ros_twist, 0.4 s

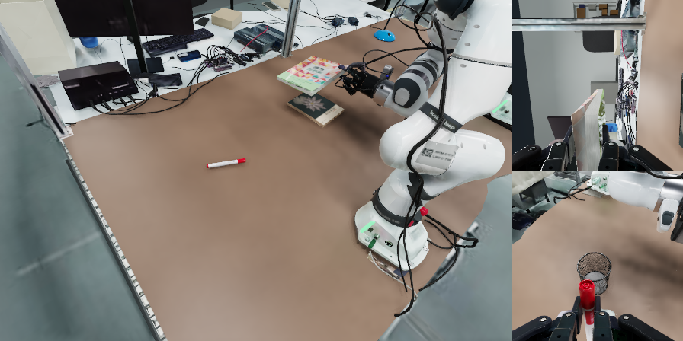R 272 -144 239, -36 61 -71, 86 51 0, 15. L 494 201 209, 100 8 -3, -3 0 -100, 29. Camera -56 1151 773, 46 -46 -76, -63 -77 8

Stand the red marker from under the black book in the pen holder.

right_twist: {linear: {x: 0.001, y: -0.001, z: 0.001}, angular: {x: 0.00, y: 0.00, z: 0.00}}
right_gripper: {position: 0.000}
left_twist: {linear: {x: -0.007, y: -0.036, z: 0.004}, angular: {x: 0.00, y: -0.02, z: -0.09}}
left_gripper: {position: 0.000}
